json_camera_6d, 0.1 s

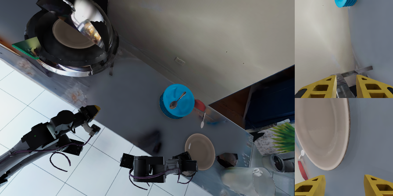R 245 392 960, 40 7 92, -80 52 31, 40. L -244 60 700, 60 -35 72, -52 51 69, 18. Camera 988, 28 -36 -89
{"right": {"position": [0.245, 0.392, 0.960], "rotation": [0.452, 0.854, -0.258, -0.799, 0.516, 0.309], "gripper": 0.040}, "left": {"position": [-0.244, 0.060, 0.700], "rotation": [0.605, 0.786, -0.128, -0.519, 0.511, 0.685], "gripper": 0.018}}

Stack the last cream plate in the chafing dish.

{"right": {"position": [0.250, 0.400, 0.958], "rotation": [0.381, 0.888, -0.256, -0.813, 0.454, 0.364], "gripper": 0.040}, "left": {"position": [-0.241, 0.058, 0.696], "rotation": [0.604, 0.786, -0.130, -0.502, 0.503, 0.704], "gripper": 0.018}}
